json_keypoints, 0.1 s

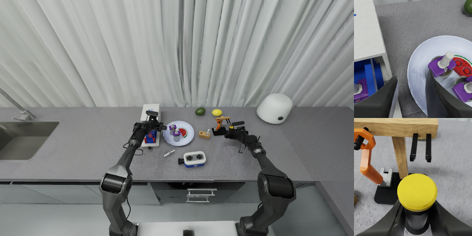R 489 -312 93, 80 14 -59, 17 -99 0, 22. L 506 147 157, 69 -24 -69, -32 -95 1, 30. Camera -64 31 822, 69 0 -73, -2 -100 -2
{"right": {"points": [393.1, -328.2, 163.2, 485.3, -291.0, 92.8, 492.4, -332.1, 92.8]}, "left": {"points": [424.0, 175.8, 239.5, 498.3, 123.6, 157.2, 514.2, 170.5, 156.7]}}

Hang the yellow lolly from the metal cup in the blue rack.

{"right": {"points": [393.1, -328.3, 163.2, 487.1, -301.8, 92.8, 490.6, -321.5, 92.8]}, "left": {"points": [433.9, 145.4, 235.8, 512.0, 95.2, 155.7, 527.1, 142.8, 156.2]}}
